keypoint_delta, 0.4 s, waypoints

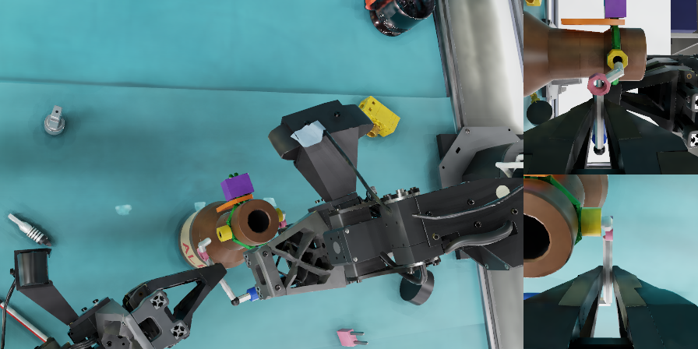R 260 555 62, 1 100 2, 93 -2 37, 4. L 173 563 42, 79 -5 61, -5 -100 -2, 4. Camera 696, 36 90 23, 93 -37 0

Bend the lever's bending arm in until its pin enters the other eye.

R500500500504500502496500498 L505502488483500517483491518
